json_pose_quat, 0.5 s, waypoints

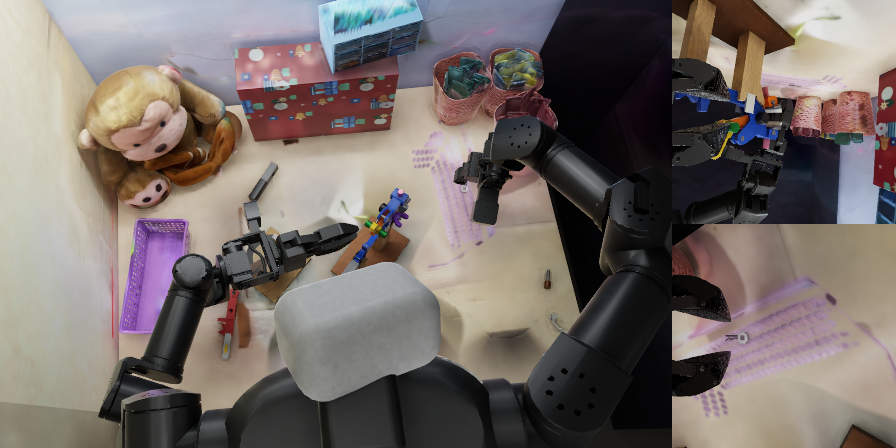R 528 -338 63, 22 -2 -98, 30 95 5, 35. L 405 -42 150, 25 -96 -16, 10 -13 99, 26. Camera 6 15 1266, 35 -2 -93, -10 -99 -2
{"right": {"position": [0.528, -0.338, 0.063], "rotation": [0.110, 0.152, 0.982, 0.009], "gripper": 0.035}, "left": {"position": [0.405, -0.042, 0.150], "rotation": [0.646, 0.751, 0.121, 0.064], "gripper": 0.026}}

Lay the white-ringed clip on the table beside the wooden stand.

{"right": {"position": [0.539, -0.336, 0.016], "rotation": [0.117, 0.155, 0.981, -0.003], "gripper": 0.036}, "left": {"rotation": [0.646, 0.751, 0.120, 0.063], "gripper": 0.027}}
